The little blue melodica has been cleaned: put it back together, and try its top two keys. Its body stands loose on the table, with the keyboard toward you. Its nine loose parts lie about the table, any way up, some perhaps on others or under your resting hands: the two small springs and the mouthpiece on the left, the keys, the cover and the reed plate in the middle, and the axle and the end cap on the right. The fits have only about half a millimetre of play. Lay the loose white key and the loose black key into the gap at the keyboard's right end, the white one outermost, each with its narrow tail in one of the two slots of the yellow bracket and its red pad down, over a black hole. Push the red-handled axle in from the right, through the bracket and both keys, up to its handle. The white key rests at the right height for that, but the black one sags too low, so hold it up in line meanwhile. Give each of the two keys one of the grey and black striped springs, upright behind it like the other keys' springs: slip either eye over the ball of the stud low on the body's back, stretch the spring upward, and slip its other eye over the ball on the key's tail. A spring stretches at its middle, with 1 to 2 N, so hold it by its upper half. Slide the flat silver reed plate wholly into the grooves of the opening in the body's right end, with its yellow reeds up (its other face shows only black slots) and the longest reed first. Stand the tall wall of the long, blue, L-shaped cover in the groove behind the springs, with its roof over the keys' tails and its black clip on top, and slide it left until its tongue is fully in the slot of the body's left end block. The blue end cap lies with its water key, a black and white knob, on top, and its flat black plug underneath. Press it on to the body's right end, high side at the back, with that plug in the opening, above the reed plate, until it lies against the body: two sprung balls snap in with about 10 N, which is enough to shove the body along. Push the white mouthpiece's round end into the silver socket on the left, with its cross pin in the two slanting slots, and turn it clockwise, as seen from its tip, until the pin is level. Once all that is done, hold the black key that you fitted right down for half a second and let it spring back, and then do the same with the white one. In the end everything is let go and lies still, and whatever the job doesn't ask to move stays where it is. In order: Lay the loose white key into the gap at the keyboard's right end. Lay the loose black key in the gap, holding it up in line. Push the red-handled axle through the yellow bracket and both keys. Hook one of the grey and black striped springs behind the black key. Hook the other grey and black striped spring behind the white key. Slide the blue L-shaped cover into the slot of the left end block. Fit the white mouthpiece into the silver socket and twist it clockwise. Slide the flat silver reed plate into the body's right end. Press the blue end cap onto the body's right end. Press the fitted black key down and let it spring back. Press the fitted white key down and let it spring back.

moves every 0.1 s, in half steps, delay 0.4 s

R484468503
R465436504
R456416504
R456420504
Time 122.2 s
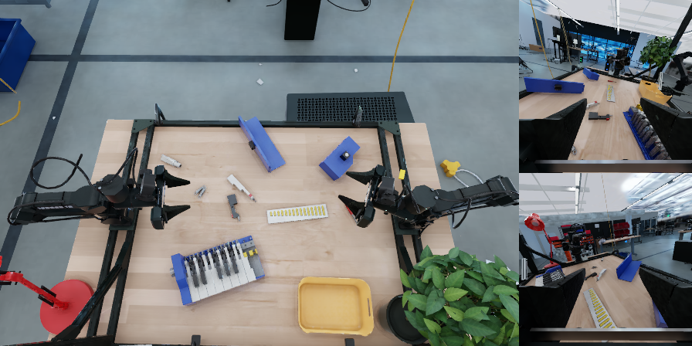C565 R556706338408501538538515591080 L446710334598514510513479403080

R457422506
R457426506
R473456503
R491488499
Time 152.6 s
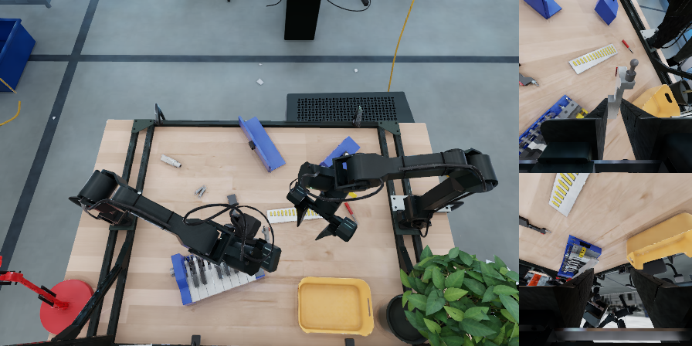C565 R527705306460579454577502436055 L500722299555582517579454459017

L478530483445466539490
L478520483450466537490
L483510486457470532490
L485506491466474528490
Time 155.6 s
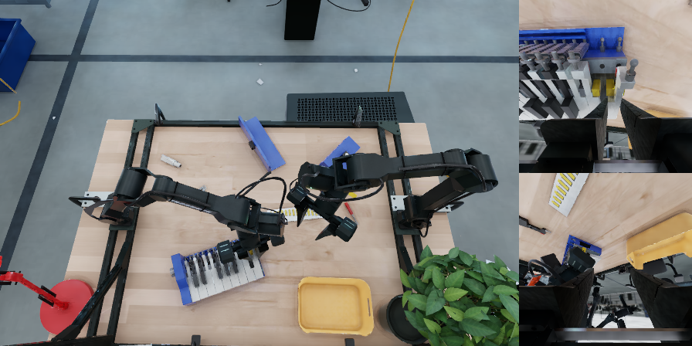C565 R527705306460579454577502436055 L491739291514591461595499531017

hold
hold
hold
hold
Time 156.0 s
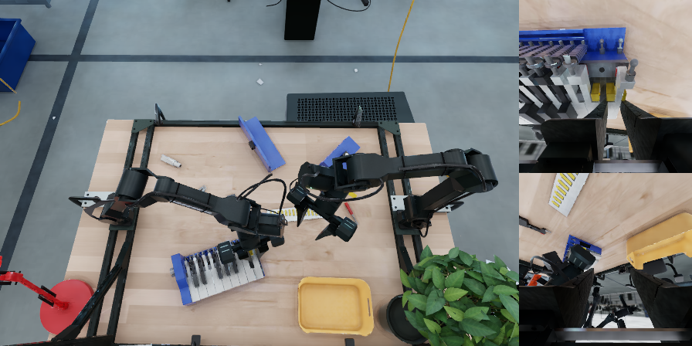C565 R527705306460579454577502436055 L491741291514591461595499531017

hold
hold
L500500500499500498514
L500500500497500499506
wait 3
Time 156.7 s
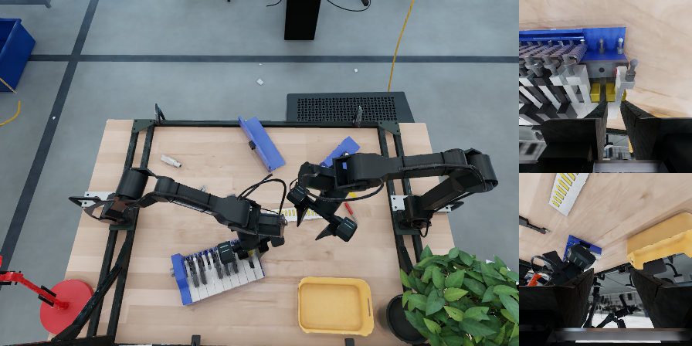C565 R527705306460579454577502436055 L491741291514591461595498531019

hold
hold
L500476500
L497456499
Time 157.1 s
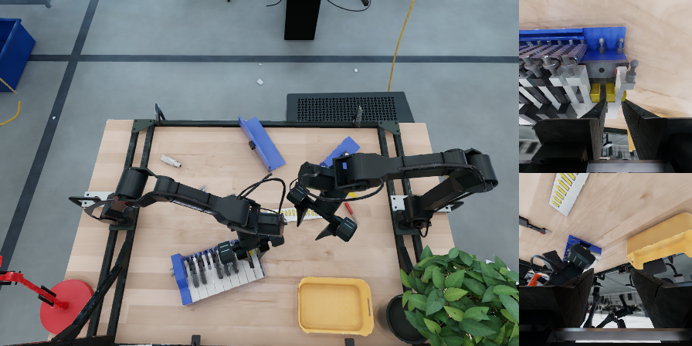C565 R527705306460579454577502436055 L491741292514591461595499531023

L500442500500498500533
L500442500500498500532
L499464498500500500521
L500488500
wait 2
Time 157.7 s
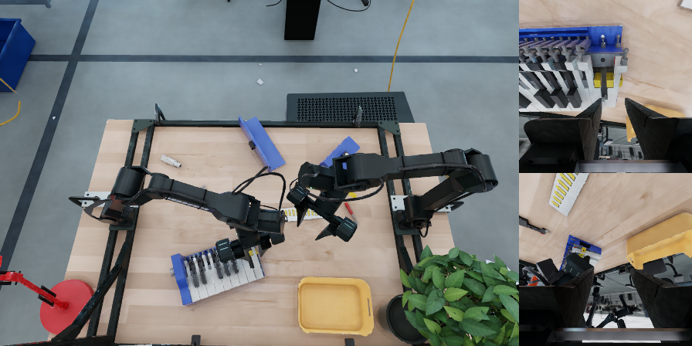C565 R527705306460579454577502436055 L491731292514591461595499532052

hold
hold
hold
hold
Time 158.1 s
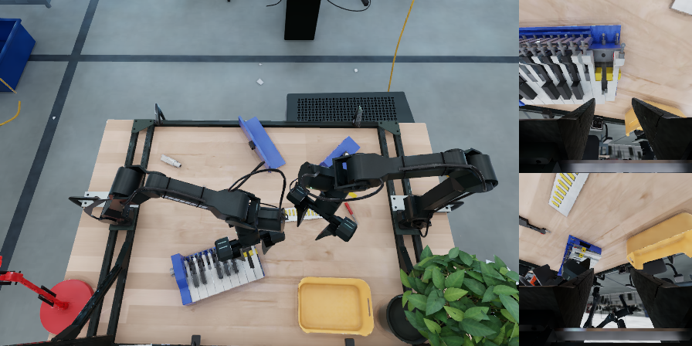C565 R527705306460579454577502436055 L491730292514591461595499532055

hold
R528472503506488508500
R556442509512478519500
R549444514515474526500
R530464515517474523500
R511478515517474525505
R504482515517472525505
R498490516519472524505
R494494518519474524500
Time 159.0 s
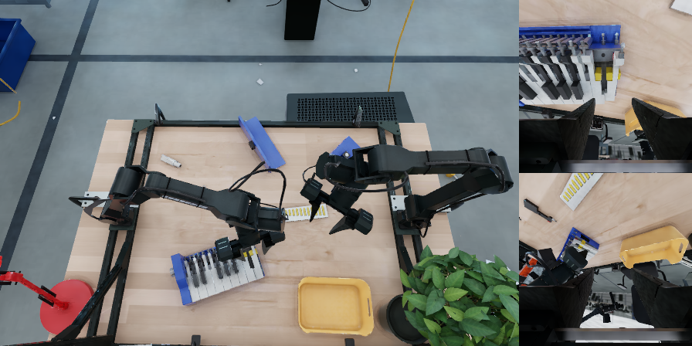C565 R535696308455577455584519450055 L491730292514591461595499532055

R492496517519474524500
R488500518519474524500
R486504519521474524500
R484504518521476524500
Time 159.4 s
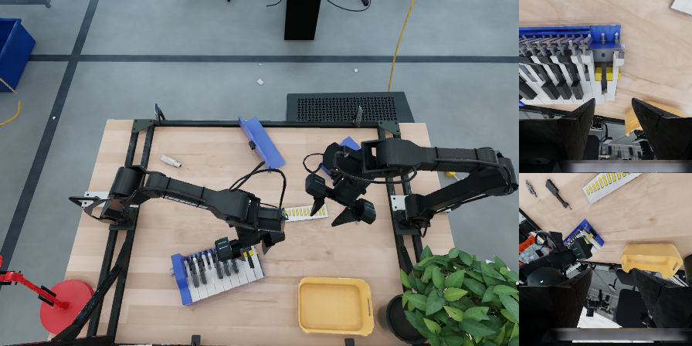C565 R535693311451575456587539470061 L491730292514591461595499532055

R485506520521476524500
R483510520523476523500
R480510519523476523500
R481512517522478521500
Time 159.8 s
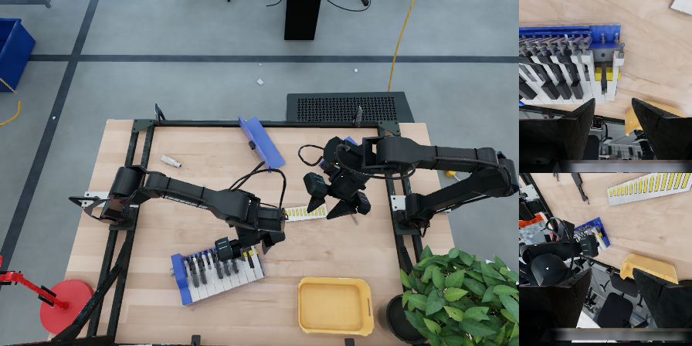C565 R533693314446572457582557492061 L491730292514591461595499532055

R488510514514486513500
R488510512514486513506
R483510516518484516506
R485510515515486515500
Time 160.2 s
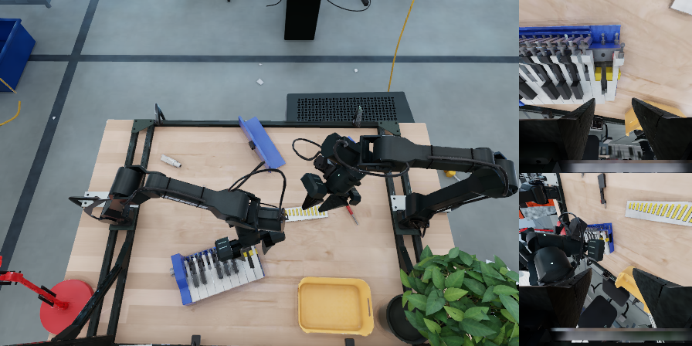C565 R529695318441570459571568515061 L491730292514591461595499532055

R487512514514486513500
R484514513517484514500
R485516515516486513500
R485514515516486513500
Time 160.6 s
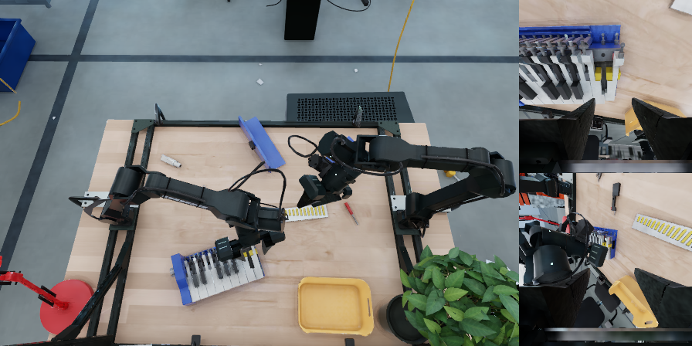C565 R526697321439568460562573530066 L491730292514591461595499532055

R483516516519486514500
R484518513519486514500
R484516513517486514500
R483516516516486513500
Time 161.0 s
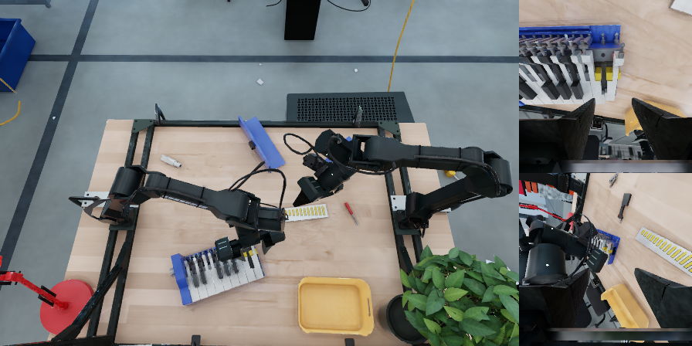C565 R524700323436567461552574542066 L491730292514591461595499532055

R480518515519486514500
R482516514519486514500
R482518514518486512500
R483518516518488512500
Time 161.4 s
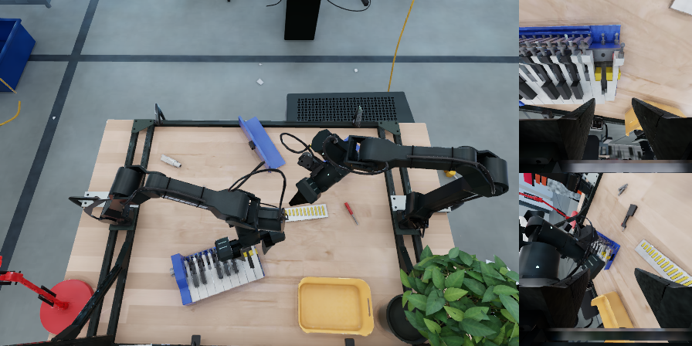C565 R520703326433565463540573556066 L491730292514591461595499532055

R489514509512492508500
R489512509512492508500
R485516511515490509500
R482520514518488512500
